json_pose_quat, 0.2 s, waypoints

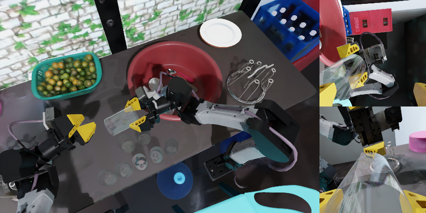R 270 8 257, 3 100 0, 98 -3 -20, 61. L 286 134 312, 26 -96 6, -8 4 100, 84. Camera 41 4 808, 37 -17 -91, -41 -91 0
{"right": {"position": [0.270, 0.008, 0.257], "rotation": [0.541, -0.553, -0.440, -0.456], "gripper": 0.061}, "left": {"position": [0.286, 0.134, 0.312], "rotation": [0.718, 0.683, 0.067, 0.118], "gripper": 0.084}}

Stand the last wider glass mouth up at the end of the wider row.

{"right": {"position": [0.284, 0.094, 0.251], "rotation": [0.373, -0.644, -0.526, -0.412], "gripper": 0.050}, "left": {"position": [0.293, 0.228, 0.329], "rotation": [0.692, 0.665, 0.161, 0.230], "gripper": 0.085}}
